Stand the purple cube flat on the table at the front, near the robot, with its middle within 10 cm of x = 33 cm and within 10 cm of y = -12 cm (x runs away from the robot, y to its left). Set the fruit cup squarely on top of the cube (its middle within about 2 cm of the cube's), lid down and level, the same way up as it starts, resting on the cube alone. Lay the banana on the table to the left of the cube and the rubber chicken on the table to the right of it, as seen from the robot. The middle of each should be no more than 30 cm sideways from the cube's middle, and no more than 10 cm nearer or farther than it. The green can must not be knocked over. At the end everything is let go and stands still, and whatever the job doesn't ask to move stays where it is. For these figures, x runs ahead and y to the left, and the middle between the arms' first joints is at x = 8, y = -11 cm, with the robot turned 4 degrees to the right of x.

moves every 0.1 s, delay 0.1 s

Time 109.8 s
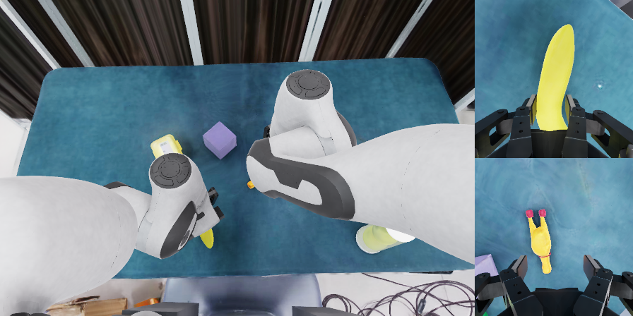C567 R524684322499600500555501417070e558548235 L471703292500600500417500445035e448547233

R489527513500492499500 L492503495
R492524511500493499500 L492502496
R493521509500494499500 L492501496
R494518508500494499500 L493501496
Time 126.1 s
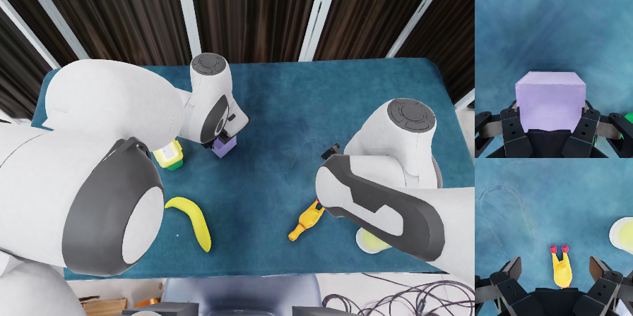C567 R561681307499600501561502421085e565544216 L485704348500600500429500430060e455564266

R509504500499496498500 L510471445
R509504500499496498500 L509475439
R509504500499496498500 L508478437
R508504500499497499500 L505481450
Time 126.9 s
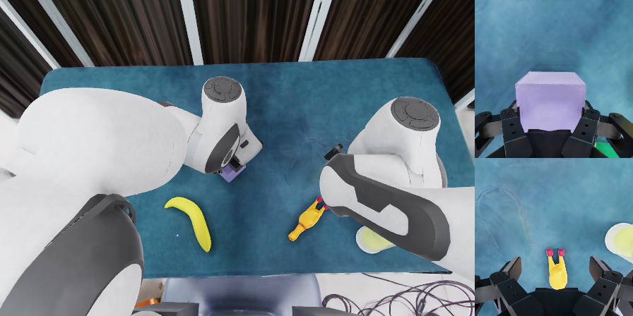C567 R564681307500600501564500423085e565544216 L492698326499600497429498430060e455555252

R499503501 L505486453
R499503501 L505485451503499499490
R499502502 L507486445503499499490
R499501502 L504486454
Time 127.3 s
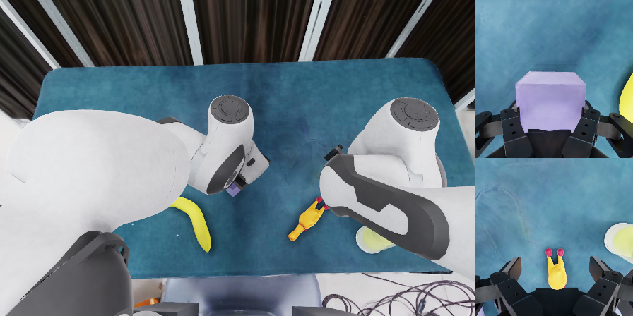C567 R564682307500600500564500423085e565544217 L495698315499600498429498430060e455552246

R499500503 L504487453
R499500503 L503488452
R499500502 L504490447
L502490456
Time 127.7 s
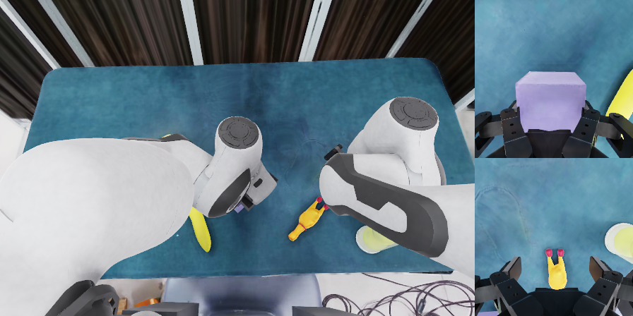C567 R564682307500600500564500423085e565545217 L499697304499600498428498430060e455550240

L502492458
L500494462502498498490
L500496464502498498490
L499496466502498498490
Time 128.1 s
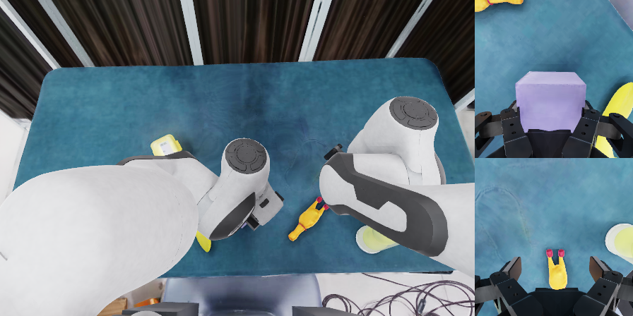C567 R564682307500600500564500423085e565545218 L501698294498600498428498431060e455548236

L497495474502498498490
L496496479502498498490
L495498483502498498490
L495499484
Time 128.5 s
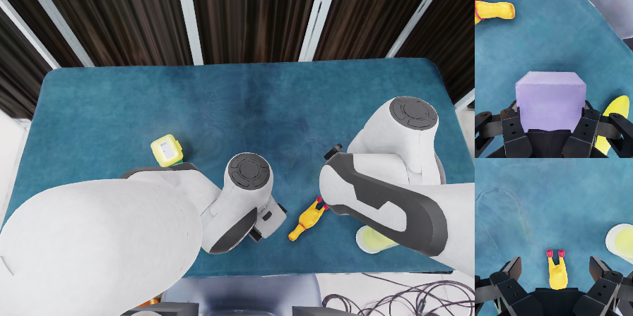C567 R564682307500600500564500423085e565545218 L502699289499600498428498431060e456548234

L495501484
L496502484
L496504486
L496506489
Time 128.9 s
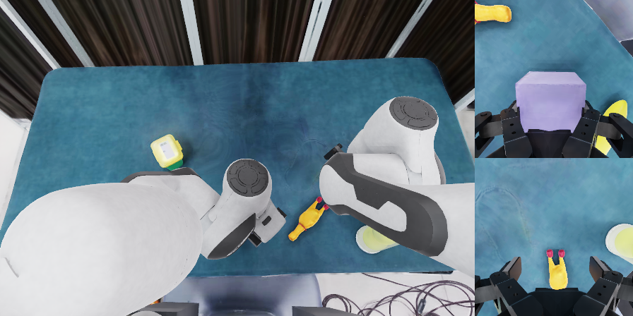C567 R564682307500600500564500423085e565545218 L502700287499600499428499430060e456548234

L496505490
L496504492
L496503492
L496502492
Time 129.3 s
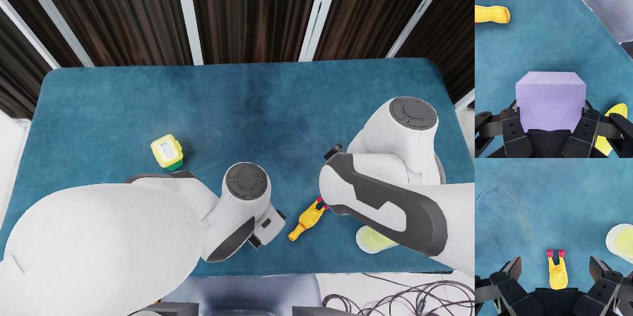C567 R564682307500600500564500423085e565545218 L502701286500600499429499430060e456548235

L496501493
L496501493
L496501493
L497500495
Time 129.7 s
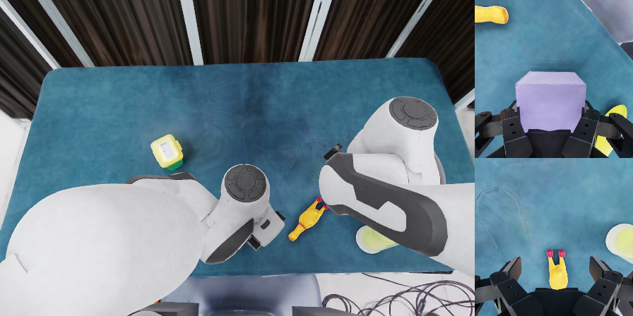C567 R564682307500600500564500423085e565545218 L502702285500600499429500429060e456548235

L498498497
L499497499
L499496501
L499496501
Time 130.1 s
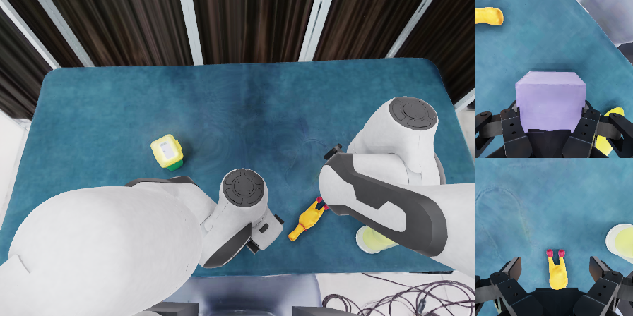C567 R564682307500600500564500423085e565545218 L502702284500600499429500429060e457548235

L499496501
L499496501
L499497501
L499498500
L498499499
L498500499
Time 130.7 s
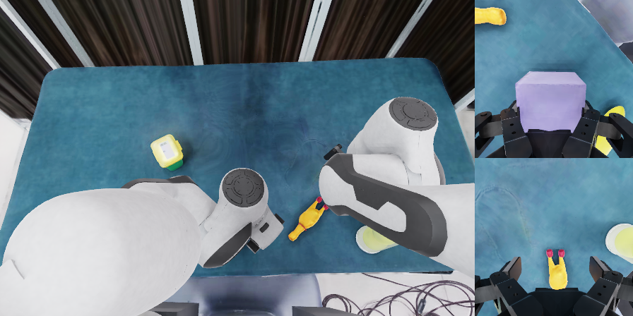C567 R564682307500600500564500423085e565545218 L502701284501600500429501429060e456548234

hold
hold
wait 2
L500503500
L500505500
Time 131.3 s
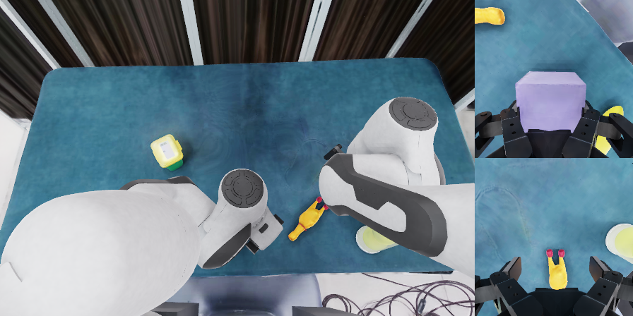C567 R564682307500600500564500423085e565545218 L501701284501600500429501430060e456548234

L500508500
L500511500
L500512501
L501512502
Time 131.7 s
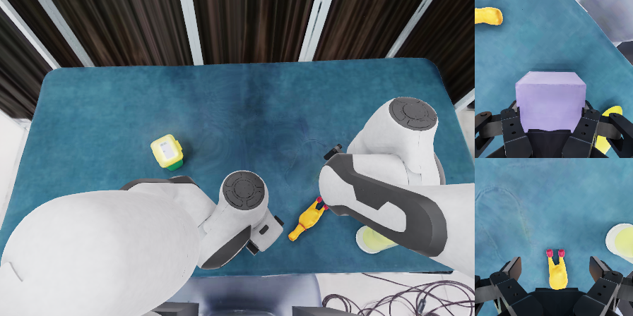C567 R564682307500600500564500423085e565545218 L501702283500600501429500430060e456548234

L501512503
L502512503
L502513503499500499525
L502514503499500499525
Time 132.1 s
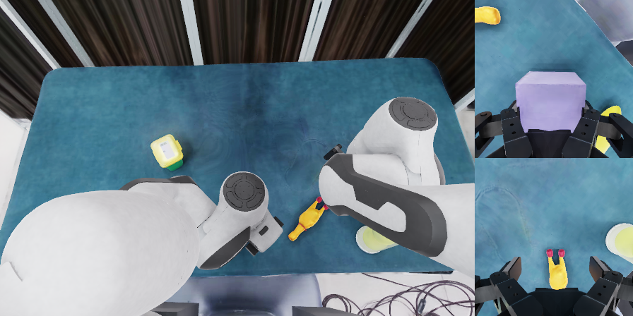C567 R564682307500600500564500423085e565545218 L501702283499600501429500430060e456548234

L502513502499499499525
L501513501499499499518
L502507501499499499506
L502502501
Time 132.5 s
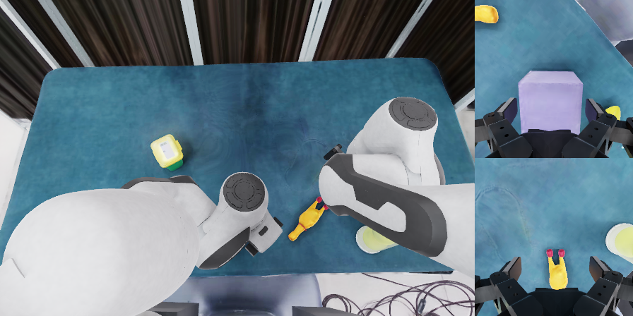C567 R564682307500600500564500423085e565545218 L500702283499600501429499430085e456548234

L503487502
L503472502
L491456505
L480443508
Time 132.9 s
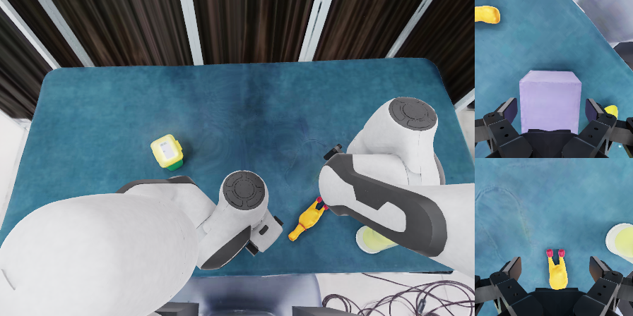C567 R564682307500600500564500423085e565545218 L500700283499600500430499429085e454547231

L467452511500500498500
L457466512
L450482510
L460495506499499498500
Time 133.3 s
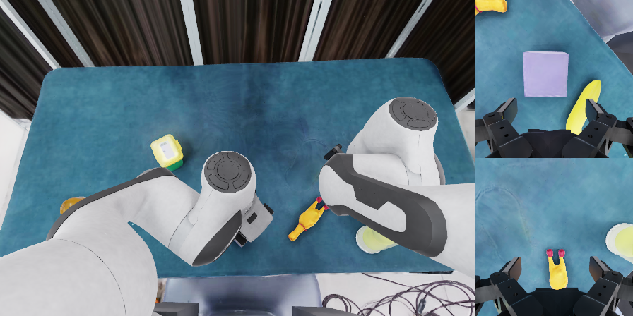C567 R564682307500600500564500423085e565545218 L492686287498600501430499428085e446545216

L462500506498499498500
L463502508
L458501511
L464500510499500498500
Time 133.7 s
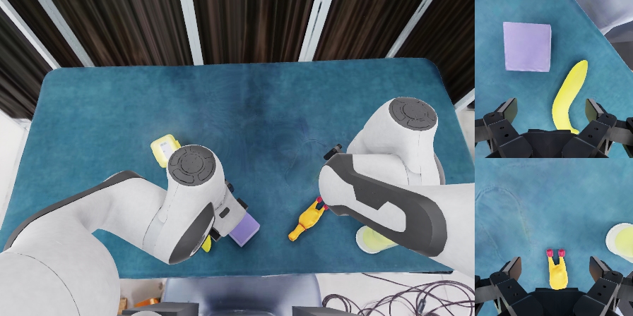C567 R564682307500600500564500423085e565545218 L480686289499600500432499427085e443544212

L461499511
L459499511
L454499512500501499500
L461500510
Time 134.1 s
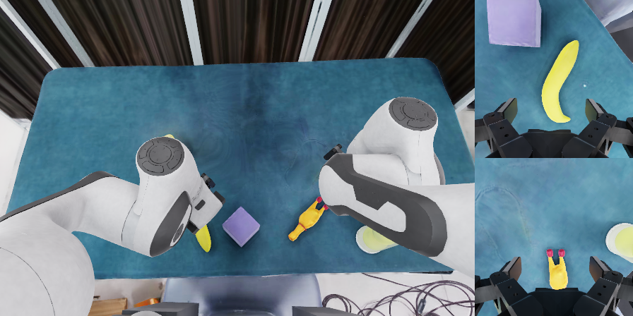C567 R564682307500600500564500423085e565545218 L469686292499600499433499426085e441544211

L460500509
L458500508501501499500
L453500509
L461500508501500499500
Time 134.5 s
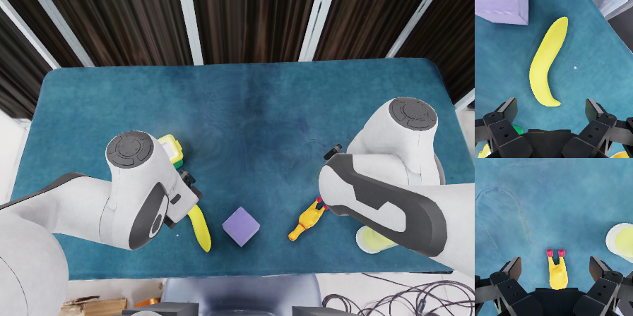C567 R564682307500600500564500423085e565545218 L457686294499600499434499425085e440544211

L459500507
L458500507
L453501507
L460501506501501499500
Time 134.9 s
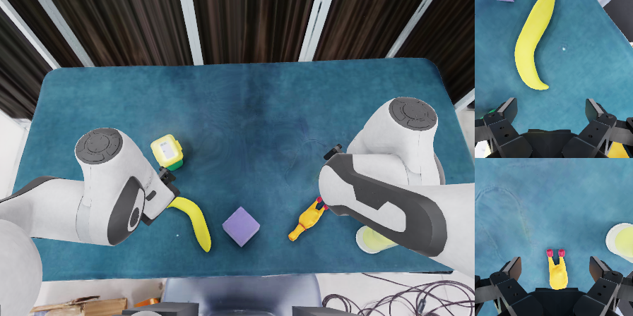C567 R564682307500600500564500423085e565545218 L445686295500600499435499424085e438544211

L458501506
L456501507501500500500
L451501508
L458501509
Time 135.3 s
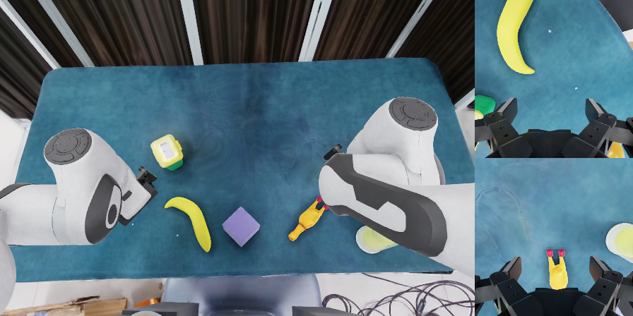C567 R564682307500600500564500423085e565545218 L434687295500600499436499423085e437544211

L456502509
L453503508501501500500
L448504507
L454505507
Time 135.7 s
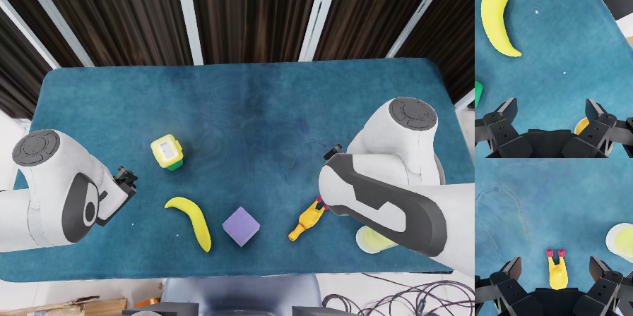C567 R564682307500600500564500423085e565545218 L422686295501600500437500422085e436545210

L452507507499501501500
L449509507499500501500
L444511507
L451511506
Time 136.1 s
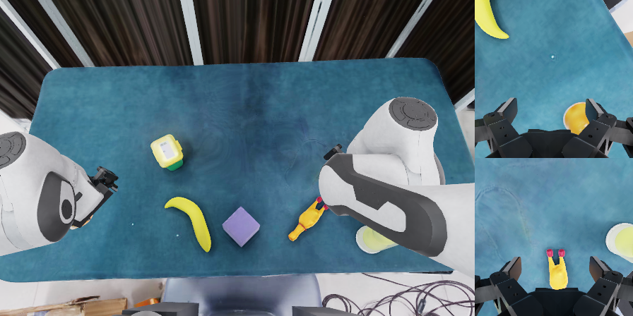C567 R564682307500600500564500423085e565545218 L411685295501600501438502421085e434545211

L449514506
L449515506
L449516506499501501500
L453516506
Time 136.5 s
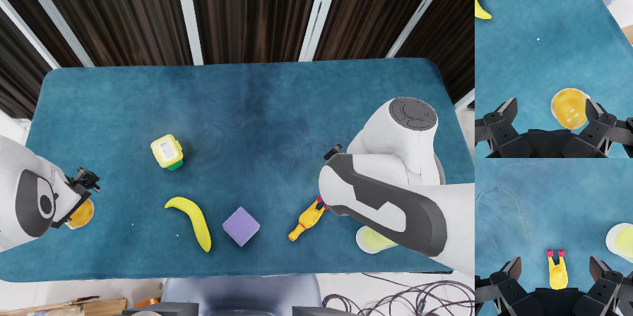C567 R564682307500600500564500423085e565545218 L400686294501600501438501421085e432545215

L460519506499499501500
L466520506
L471521506
L474520506
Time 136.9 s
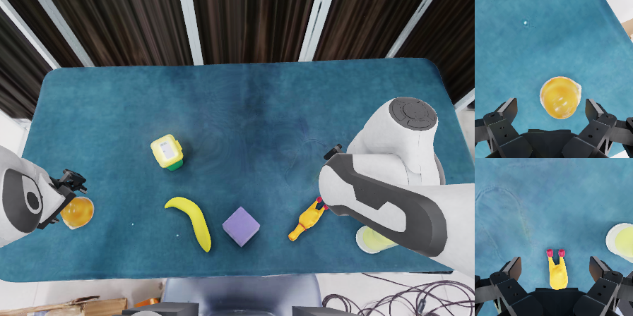C567 R564682307500600500564500423085e565545218 L392689294501600501439501421085e431545221

L476518506
L477516506
L480516506
L482517505
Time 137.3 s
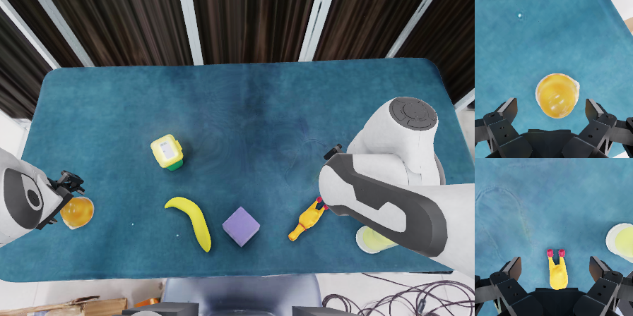C567 R564682307500600500564500423085e565545218 L389691294501600500439501421085e430546226

L484518505
L484516505
L485513505
L486511506
